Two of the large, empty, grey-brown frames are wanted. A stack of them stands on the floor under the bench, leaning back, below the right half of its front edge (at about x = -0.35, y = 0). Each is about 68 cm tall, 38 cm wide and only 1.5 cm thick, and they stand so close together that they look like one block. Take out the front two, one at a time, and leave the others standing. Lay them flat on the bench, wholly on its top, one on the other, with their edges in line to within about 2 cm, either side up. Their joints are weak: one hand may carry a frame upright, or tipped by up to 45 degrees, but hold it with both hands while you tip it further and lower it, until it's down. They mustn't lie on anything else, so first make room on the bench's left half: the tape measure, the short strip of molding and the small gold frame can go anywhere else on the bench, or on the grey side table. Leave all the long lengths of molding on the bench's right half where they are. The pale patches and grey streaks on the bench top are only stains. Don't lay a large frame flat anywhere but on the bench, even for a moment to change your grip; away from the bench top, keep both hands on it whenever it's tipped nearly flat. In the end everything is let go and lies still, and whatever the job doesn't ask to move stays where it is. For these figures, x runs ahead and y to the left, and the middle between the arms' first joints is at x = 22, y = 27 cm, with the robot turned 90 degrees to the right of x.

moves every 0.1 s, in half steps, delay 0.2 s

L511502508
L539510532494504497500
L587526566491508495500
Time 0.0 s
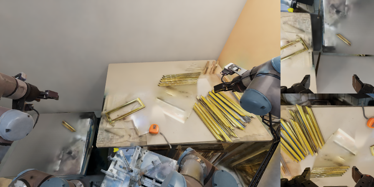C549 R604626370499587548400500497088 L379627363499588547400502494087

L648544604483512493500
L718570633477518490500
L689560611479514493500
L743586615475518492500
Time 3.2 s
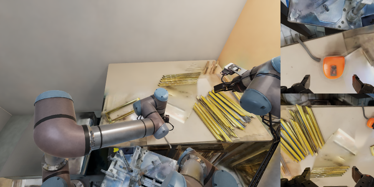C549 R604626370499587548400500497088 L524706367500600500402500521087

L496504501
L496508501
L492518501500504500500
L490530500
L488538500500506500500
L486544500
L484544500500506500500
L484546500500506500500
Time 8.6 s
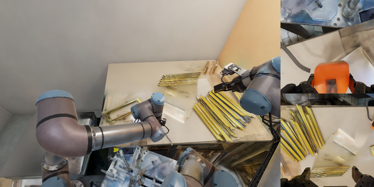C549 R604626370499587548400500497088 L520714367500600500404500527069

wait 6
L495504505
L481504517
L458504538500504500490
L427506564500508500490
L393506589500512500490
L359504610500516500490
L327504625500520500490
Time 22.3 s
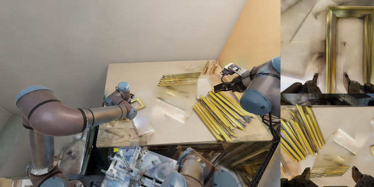C549 R604626370499587548400500497088 L469728403499600500451500587054

L498510500500500498460
L498506498500500500460
hold
L498502500500500500460
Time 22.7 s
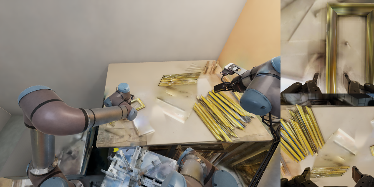C549 R604626370499587548400500497088 L469729403500600500451500587047

L498502500500500500475
L498502500500500500476
L498502500500500500476
hold
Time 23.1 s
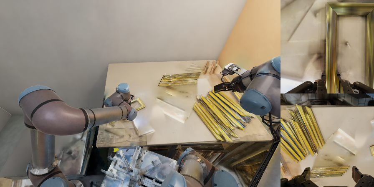C549 R604626370499587548400500497088 L469730403500600500451500587024

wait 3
L498496500
L498490500
L498480500
L498468500
L500458500
L502450502
L502450502
L502448502
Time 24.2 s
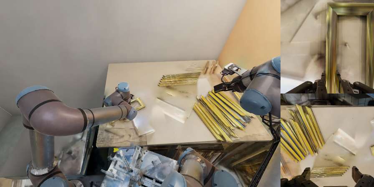C549 R604626370499587548400500497088 L468727403499600500451500587024

L502448502
L502448502
L502454502
L502458502
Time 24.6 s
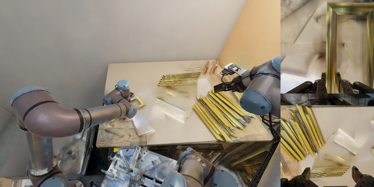C549 R604626370499587548400500497088 L468721403499600500451500587024

L502470502
L502478502
L502486502
L502490502
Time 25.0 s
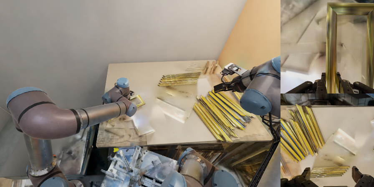C549 R604626370499587548400500497088 L468717403499600500451500587024

L500492502
L500494500
L500496500
hold
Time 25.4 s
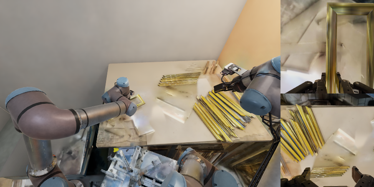C549 R604626370499587548400500497088 L469717403500600500451500587024

hold
hold
hold
hold
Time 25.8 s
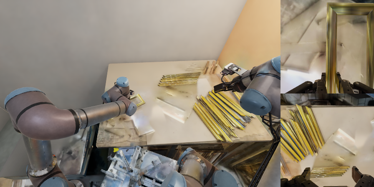C549 R604626370499587548400500497088 L469716403500600500451500587024

L485502504500496500490
L443502513500484500490
L379504524500466500490
L301506530500446500490
L225508526500424500490
L266506518500436500490
L219508500500422500490
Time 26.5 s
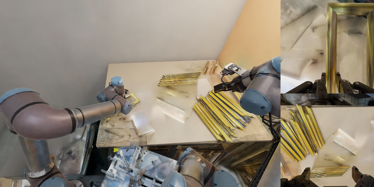C549 R604626370499587548400500497088 L452717406500600500438500578024

L290506494500442500490
L237510471500424500490
L300508473500442498490
L242512441500422498490
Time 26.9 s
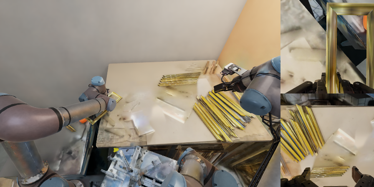C549 R604626370499587548400500497088 L422718407499600500418500557024

L302508449500440498490
L251512412500422500490
L309510428500440500490
L268514389500422500490
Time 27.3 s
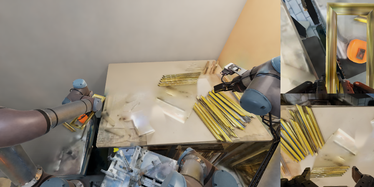C549 R604626370499587548400500497088 L397719402500600500406500535024

L248516353500410500490
L293514372500424500490
L289516346500418500490
L304516332500416500490
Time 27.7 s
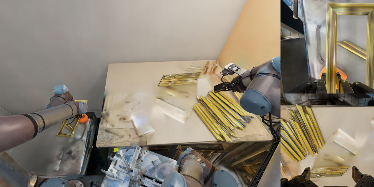C549 R604626370499587548400500497088 L365720387500600500400500499024

L351512363500434500490
L364514359500436500490
L391512372500444500490
L415510394500454500490
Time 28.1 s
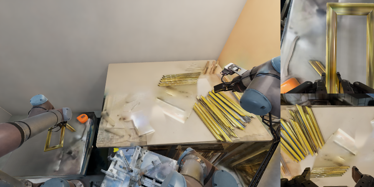C549 R604626370499587548400500497088 L344722370500600500405500469024

L443508424500468500490
L467504454500480500490
L483502477500490500490
L492500489
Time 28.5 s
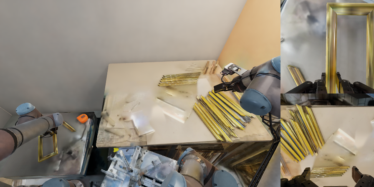C549 R604626370499587548400500497088 L334723358500600499412500452024

L497500495
hold
hold
hold
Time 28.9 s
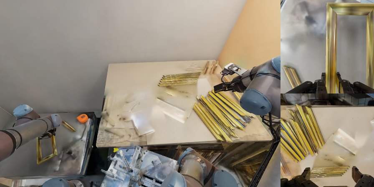C549 R604626370499587548400500497088 L333723356500600499413500451024

L500504502
L500510502
L500520500
L500530500
L500538500
L500542500
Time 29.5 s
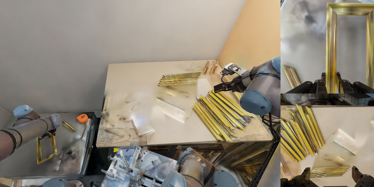C549 R604626370499587548400500497088 L333725357500600500413500450024

L502544500
L502546498
L502546498
L502546498
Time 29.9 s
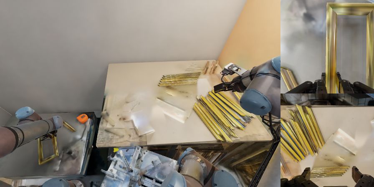C549 R604626370499587548400500497088 L333729357500600500413500450024

L502546500
L502546500
L500540500
L500536500
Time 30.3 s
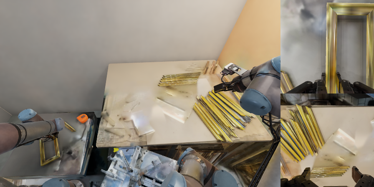C549 R604626370499587548400500497088 L333735356500600500413500450024

L502528500
L502522500
L502516500500500500530
L502510500500500500530
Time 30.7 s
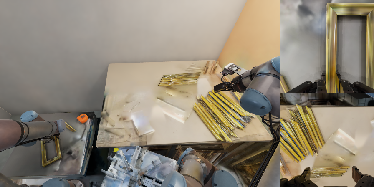C549 R604626370499587548400500497088 L333738357500600500413500450024

L502506500500500500530
L502504500500500500530
L502504500500502500523
L502504500500502500507
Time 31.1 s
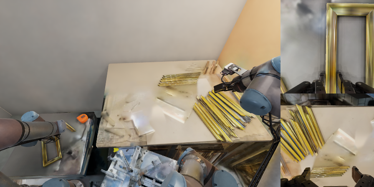C549 R604626370499587548400500497088 L333739357500600500413500450038

L502502500
hold
hold
hold
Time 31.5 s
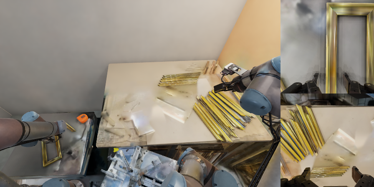C549 R604626370499587548400500497088 L333740357500600500413500451054

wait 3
L498494500
L498490500
L498480500
L498472500
L498464500
L498460500
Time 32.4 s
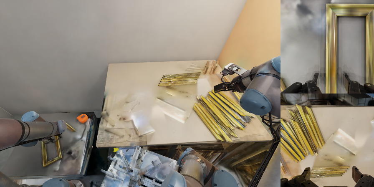C549 R604626370499587548400500497088 L334739356500600500413500451054

L498458500
L498456502
L498456502
L498454502
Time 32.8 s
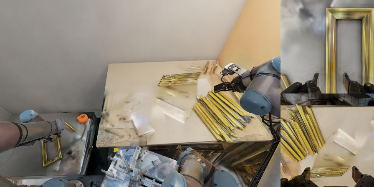C549 R604626370499587548400500497088 L334735356500600500413500451054

L498454502
L498454502
L498460500
L498468500
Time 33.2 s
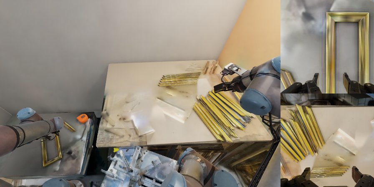C549 R604626370499587548400500497088 L334729356500600500413500451054

L498478500
L498486500
L500490502
L500494502
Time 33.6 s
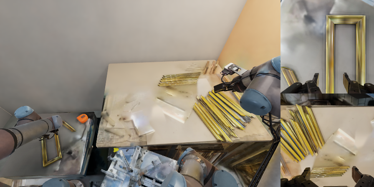C549 R604626370499587548400500497088 L334726356500600500413500451054

L500496502
hold
hold
hold
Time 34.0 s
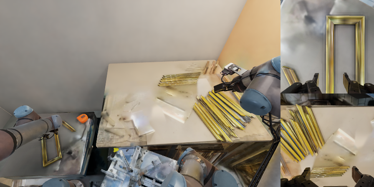C549 R604626370499587548400500497088 L334725356500600500413500451054

hold
L498500510
L498496536505506505500
L499490581512512512500
L503482634521522521500
L514470693530532531500
L534456748539538538500
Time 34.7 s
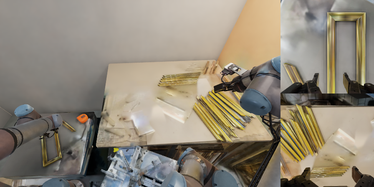C549 R604626370499587548400500497088 L333724361498600502412499452054

L534462708534532532500
L561450742541536535500
L597434772549540536500
L587444722540532531500
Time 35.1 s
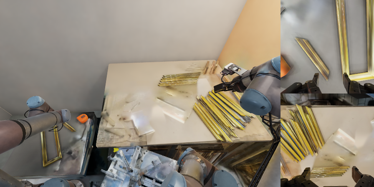C549 R604626370499587548400500497088 L336719389484597519406492466054

L628426757550536532500
L604442688539526524500
L653422722551530526500
L624440667539524520500
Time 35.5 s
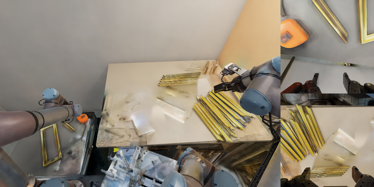C549 R604626370499587548400500497088 L348711418476589540404484477054

L681416700551528522500
L645436650540522516500
L708412674554526519500
L666432629541520512500
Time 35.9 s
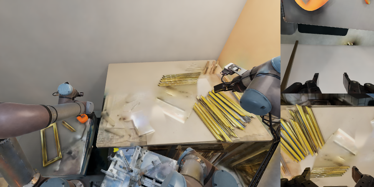C549 R604626370499587548400500497088 L365702441474577558404479484054

L729410643555524513500
L680432603541518508500
L742412609554520506500
L688434576542516505500
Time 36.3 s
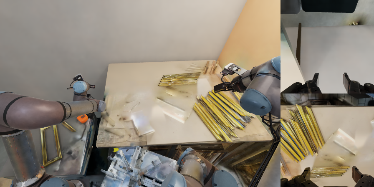C549 R604626370499587548400500497088 L388692459476562575404476489054

L746418571553518500500
L691440548540514500500
L741426536549516496500
L777422515554516490500
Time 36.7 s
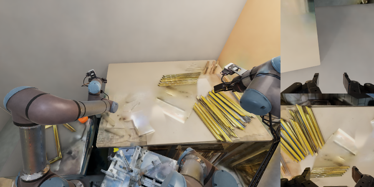C549 R604626370499587548400500497088 L414683469481546587403477491054

L730438506544514491500
L752438483549514485500
L751444460547512481500
L698460462537510484500
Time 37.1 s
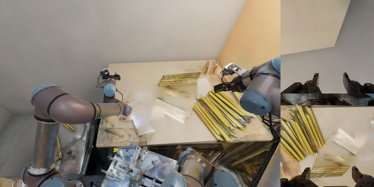C549 R604626370499587548400500497088 L443674471488527595402482493054

L699464446535510481500
L686474436534508479500
L675480428532508479500
L653486431527508480500
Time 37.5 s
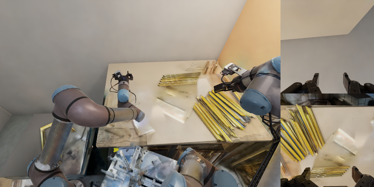C549 R604626370499587548400500497088 L468668466493512599401490495054

L616492443519506485500
L575498459512504490500
L544502475507502495500
L522504487
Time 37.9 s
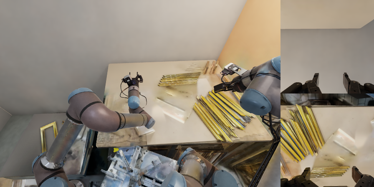C549 R604626370499587548400500497088 L485666459497501600400499497054

L511504494
L507504497
L504504499
L502504498
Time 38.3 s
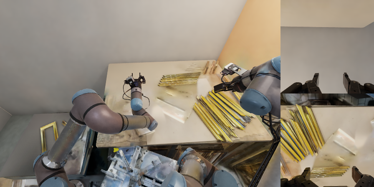C549 R604626370499587548400500497088 L488666457497500600400500497054

hold
hold
hold
R504500503
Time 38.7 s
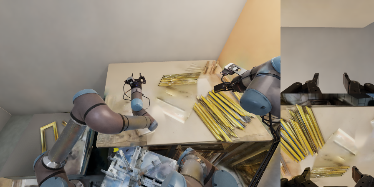C549 R604626370499587548400500497088 L488666457497500600400500497054

R513500510502502500500
R527498522506506501500
R545496537512510502500
R567494553516514502500
R587494564522518503500
R610492574526520504500
R631492581530524505500
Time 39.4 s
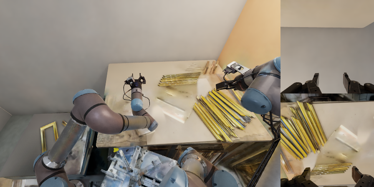C549 R609626374500585552400500501088 L488667457497500600400499497054

R651492582534526503500
R669490581538528504500
R685490575540530502500
R700490566544530503500
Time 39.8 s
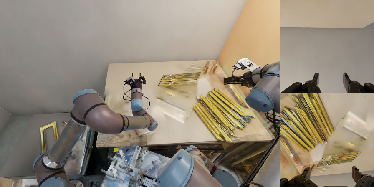C549 R626624385505578563401497511088 L488667457497500600400499497054

R711490551546530501500
R719492536547530499500
R722494517547530497500
R723496496547528495500
